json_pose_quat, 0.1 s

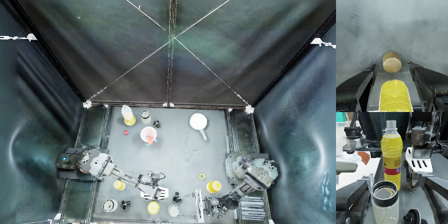R -224 -78 159, -6 100 -1, 100 6 1, 67. L -172 62 20, 0 0 -100, 1 -100 0, 50. Camera -221 8 1250, 44 -1 -90, 3 -100 2
{"right": {"position": [-0.224, -0.078, 0.159], "rotation": [0.512, -0.483, -0.520, -0.484], "gripper": 0.067}, "left": {"position": [-0.172, 0.062, 0.020], "rotation": [0.000, 1.000, 0.004, 0.001], "gripper": 0.050}}

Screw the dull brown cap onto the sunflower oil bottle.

{"left": {"position": [-0.171, 0.063, 0.015], "rotation": [-0.003, 1.000, 0.005, 0.001]}}
